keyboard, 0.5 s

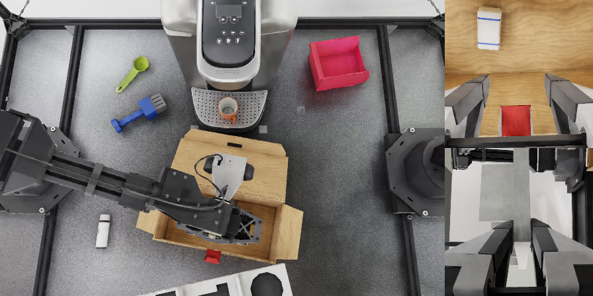R 93 573 -133, -78 -1 63, 1 100 2, 13. L -21 722 36, 0 100 -1, 98 0 -19, 46. Camera 815, -2 96 27, 100 2 0

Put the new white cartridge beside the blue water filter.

R> x13 L> f14 j1 x1
